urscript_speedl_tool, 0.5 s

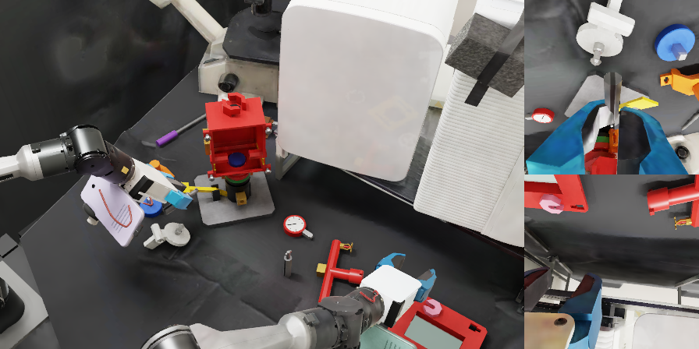R 271 972 567, 48 62 62, -83 10 55, 41. L -158 1021 767, 33 88 34, -69 -1 72, 10. Camera 1119, 0 78 63, 100 0 0

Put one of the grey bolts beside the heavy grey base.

speedl(in_tool([0.000, 0.000, 0.000, 0.00, 0.00, 0.00]), a=5) # right
rq_move(176) # right
speedl(in_tool([0.022, -0.120, 0.022, 0.05, -0.01, 0.07]), a=5) # left
rq_move(255) # left
